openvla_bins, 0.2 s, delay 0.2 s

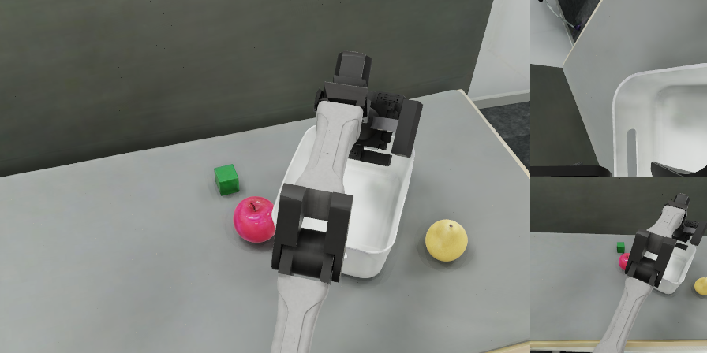R 181 -86 1252, 52 15 84, -24 97 -3, 74. Camera 961, 0 -69 -73

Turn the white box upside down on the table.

128 130 133 128 129 127 255
